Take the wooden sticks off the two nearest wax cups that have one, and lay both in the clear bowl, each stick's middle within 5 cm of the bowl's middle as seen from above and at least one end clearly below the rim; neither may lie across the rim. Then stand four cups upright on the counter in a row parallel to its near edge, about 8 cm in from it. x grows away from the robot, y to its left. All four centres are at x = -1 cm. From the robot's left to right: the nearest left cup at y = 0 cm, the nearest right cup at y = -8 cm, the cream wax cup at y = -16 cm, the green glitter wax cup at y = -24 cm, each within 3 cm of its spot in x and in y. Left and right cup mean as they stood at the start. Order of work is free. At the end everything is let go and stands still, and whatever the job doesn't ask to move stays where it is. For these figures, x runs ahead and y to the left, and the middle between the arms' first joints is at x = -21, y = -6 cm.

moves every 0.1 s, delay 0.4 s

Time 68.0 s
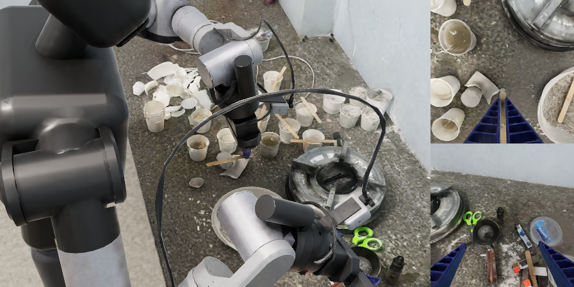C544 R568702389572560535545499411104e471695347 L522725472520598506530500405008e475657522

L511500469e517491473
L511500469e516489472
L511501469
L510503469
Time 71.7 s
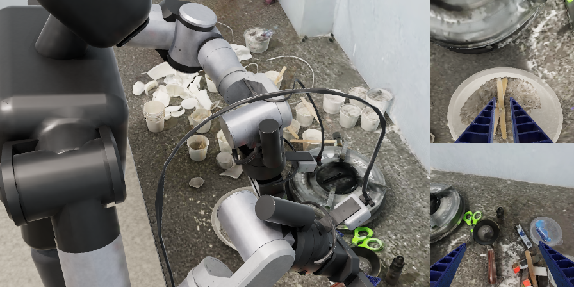C544 R568702389572560535545499411104e471695347 L532729439519598505526500404023e490652493

L483500530500506501505
L483500531500505501507
L483500530500506501505
L484500530500506501507
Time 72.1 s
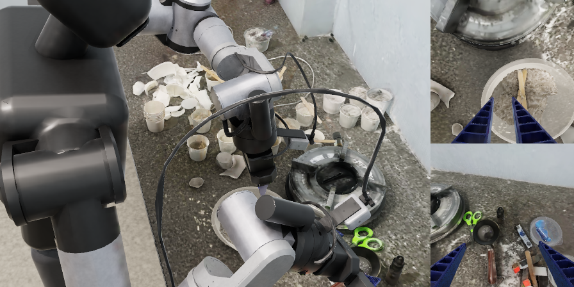C544 R568702389572560535545499411104e471695347 L528725449519598504519500402029e488649504

L484500530499506501505
L484500531499505501508
L483500531500505501505e476501526
L483500530500505501507e475501524
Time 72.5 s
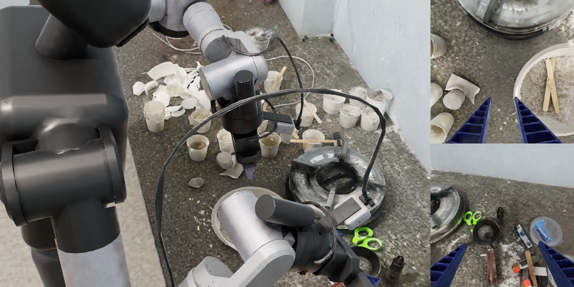C544 R568702389572560535545499411104e471695347 L521725464518598503510501401038e480648519

L484500530500505502505
L484500531500505502507
L485500531500505501505
L484500531500505501507
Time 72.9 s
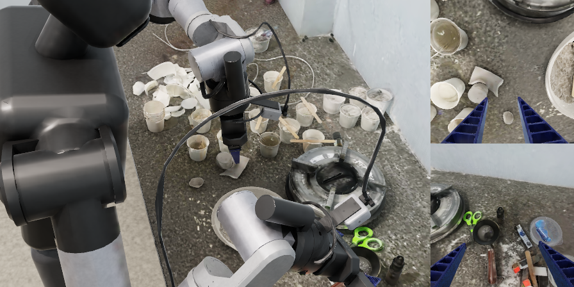C544 R568702389572560535545499411104e471695347 L515725476517599501503501400046e472646529

L484500530499505501505
L484500531499505501507
L484500532500505501505
L484500531500505501507e470493512
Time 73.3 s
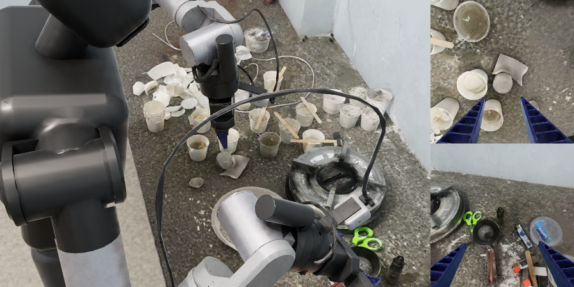C544 R568702389572560535545499411104e471695347 L509725489515599500496501400054e461643538

L484500531500505501505e471493510
L491501518
L493501515500502501505
L492502517499503501505
